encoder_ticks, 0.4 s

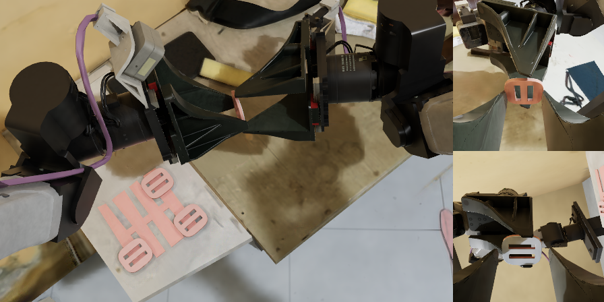R joints 21 109 52 43 -68 91, 302 31 178, 0 100 -9, -26 -9 -96, 56. L joints -13 84 27 56 57 -17, 292 51 182, 34 -94 -1, -89 -33 30, 37. Camera 7 -3 708, 41 10 -91, 4 -99 -9
2292,3294,2637,2535,1271,3085,56,1904,3008,2356,2687,2697,1857,37

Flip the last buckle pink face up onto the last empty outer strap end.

2262,3253,2715,2193,1259,2844,56,1937,2913,2343,2529,2687,1905,30
